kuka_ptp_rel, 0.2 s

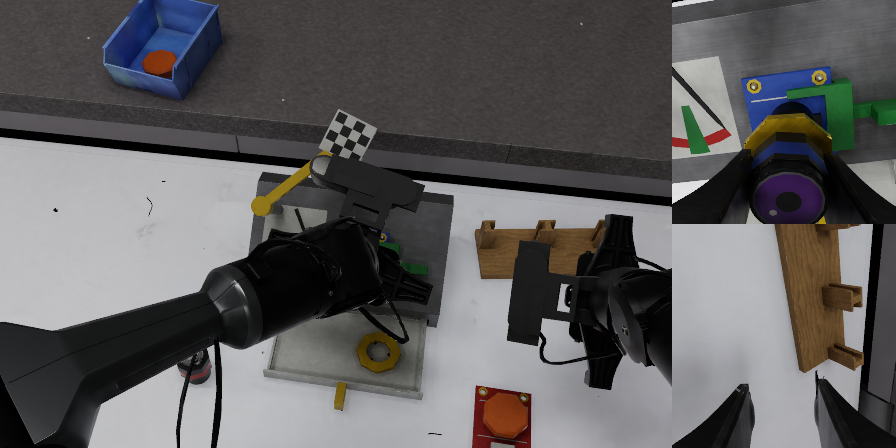R joints 12 100 -64 -15 24 -64, 429 -232 112, 57 1 -82, 82 2 57, 31. L joints -46 120 -95 32 49 -55, 419 7 121, 56 2 -83, -15 -98 -12, 34. Camera 18 -46 758, 57 10 -81, 18 -98 0

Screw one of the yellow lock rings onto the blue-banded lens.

R: GRIP(29.6)
L: GRIP(0.0)
